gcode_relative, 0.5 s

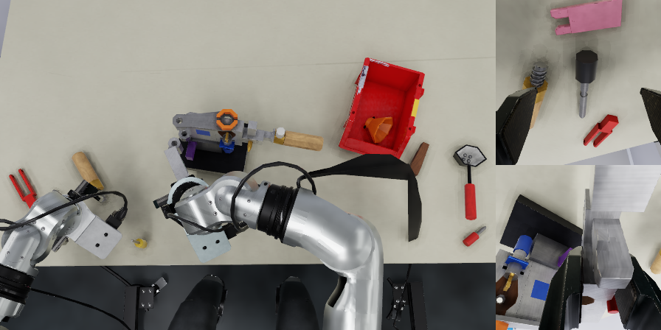R 264 95 124, 22 13 -97, -51 86 0, 20. L 224 296 54, 9 15 -98, -85 52 0, 81. Camera 137 -6 823, 26 2 -97, 8 -100 0

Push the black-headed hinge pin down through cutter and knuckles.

T1 G91 G1 X0.0 Y0.0 Z0.0 A0.0 B0.0 C0.0 S5.3
T2 G91 G1 X2.3 Y2.8 Z-18.5 A0.9 B-0.7 C-0.3 S32.9
